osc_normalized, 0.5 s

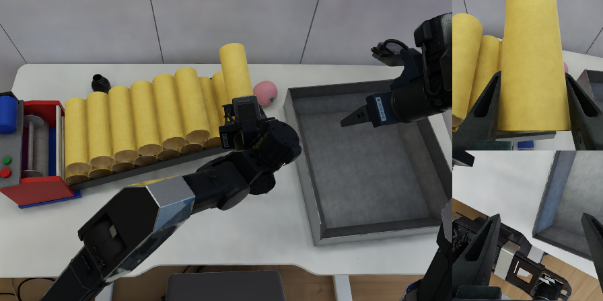R 347 -253 302, 25 41 -88, 32 -89 -32, 75. L 428 -50 217, 96 9 -27, 12 -99 10, 54. Camera -7 3 863, 47 -2 -88, -2 -100 1

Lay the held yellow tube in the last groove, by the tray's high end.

[0.092, -0.090, 0.066, -0.011, -0.124, 0.004, -0.57, 0.085, 0.134, 0.051, -0.018, 0.202, 0.020, 0.14]
